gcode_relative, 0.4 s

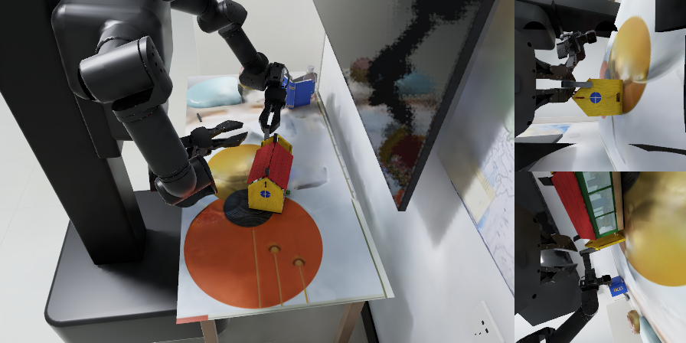R 238 135 184, 92 39 -7, -35 87 34, 33. L 330 167 160, -30 -93 -21, 95 -31 -2, 16. Camera 194 -895 1032, 7 70 -71, 100 -9 0

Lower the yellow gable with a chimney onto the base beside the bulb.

T1 G91 G1 X0.0 Y0.0 Z0.0 A0.0 B0.0 C0.0 S33.0
T2 G91 G1 X1.8 Y-1.8 Z-0.3 A-0.1 B-0.2 C0.0 S0.0
